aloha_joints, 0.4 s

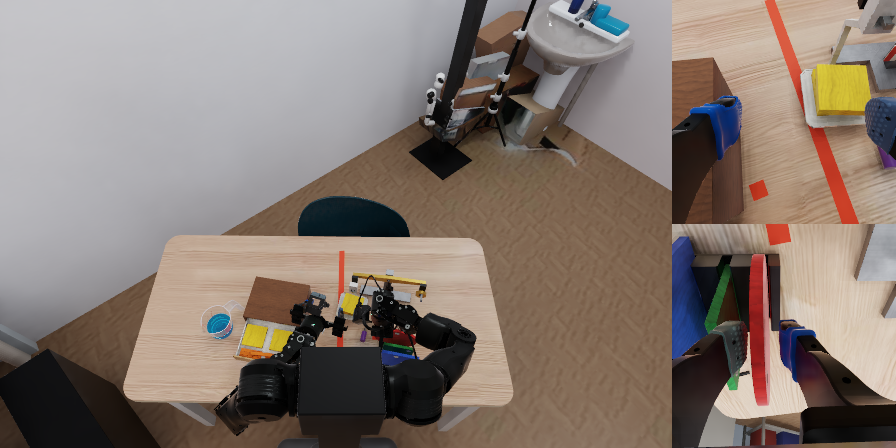R joints 52 39 -77 89 44 28 -76, 250 -133 109, -1 -19 -98, 99 -16 3, 23. L joints -4 -25 40 104 -22 23 27, 302 45 154, 79 -25 -56, -30 -95 1, 82. Camera -180 -2 1279, 57 1 -82, 1 -100 -1
[-0.077, -0.438, 0.698, 1.808, -0.385, 0.406, 0.470, 0.86, 0.902, 0.681, -1.339, 1.546, 0.774, 0.493, -1.321, 0.24]

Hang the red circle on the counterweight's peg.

[-0.077, -0.438, 0.698, 1.808, -0.385, 0.406, 0.470, 0.86, 0.873, 0.672, -1.312, 1.532, 0.761, 0.502, -1.321, 0.00]
